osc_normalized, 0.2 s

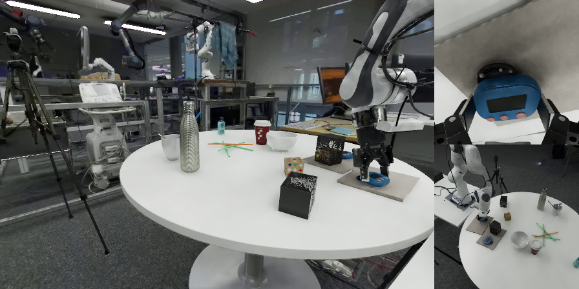R 325 -116 26, -30 8 -95, -26 -96 1, 78. Camera 71 625 300, 82 -51 -26, -53 -85 1

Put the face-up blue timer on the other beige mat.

[0.000, 0.000, 0.000, 0.000, 0.000, 0.000, -1.00]
